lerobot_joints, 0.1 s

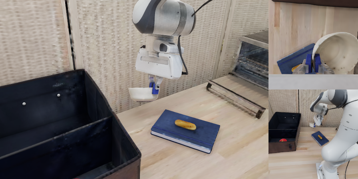R joints 7 13 -3 -131 22 129 121, 476 82 155, -23 27 -94, 97 7 -22, 4. Camera -89 508 559, 74 -46 -50, -52 -85 0
{"j1.pos": 7.3, "j2.pos": 12.8, "j3.pos": -3.2, "j4.pos": -130.9, "j5.pos": 22.0, "j6.pos": 129.0, "j7.pos": 120.8, "grip.pos": 5}

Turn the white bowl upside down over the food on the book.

{"j1.pos": 4.7, "j2.pos": 14.2, "j3.pos": -4.7, "j4.pos": -126.6, "j5.pos": 25.5, "j6.pos": 114.8, "j7.pos": 127.4, "grip.pos": 0}
